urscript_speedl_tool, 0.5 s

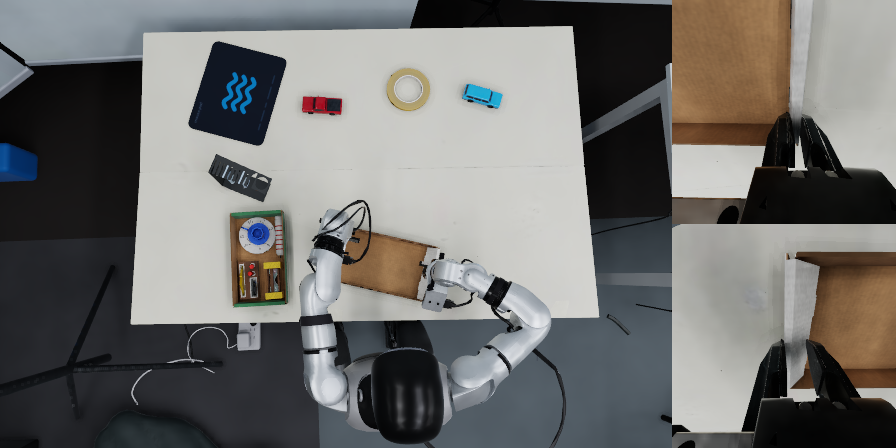R 239 1187 3, -2 100 -1, -98 -1 22, 22. L 7 1202 108, 1 100 1, -97 1 22, 9. Camera 1222, 0 99 11, 100 0 0

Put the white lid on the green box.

speedl(in_tool([0.001, -0.003, 0.017, 0.02, 0.01, 0.00]), a=5) # right
rq_move(191) # right
speedl(in_tool([0.000, -0.001, 0.000, 0.00, 0.00, 0.00]), a=5) # left
rq_move(255) # left
